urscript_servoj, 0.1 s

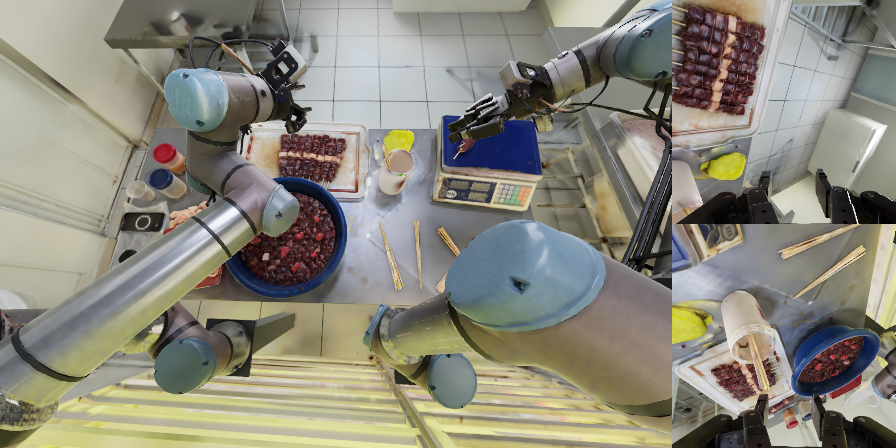R joints 58 -74 73 -56 -56 -109, 555 -311 341, -8 72 -69, -90 24 35, 44. L joints 54 -89 107 -158 -82 50, 622 56 368, 69 -34 -64, 73 26 64, 44. Camera 166 -49 812, 30 3 -95, 4 -100 -2
servoj([1.0207, -1.2845, 1.2730, -0.9840, -0.9709, -1.8962]) # right
rq_move(128) # right
servoj([0.9358, -1.5460, 1.8727, -2.7607, -1.4278, 0.8772]) # left
rq_move(126) # left

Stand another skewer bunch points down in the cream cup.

servoj([1.0574, -1.3198, 1.5157, -1.2772, -1.2379, -1.6285]) # right
rq_move(127) # right
rq_move(128) # left
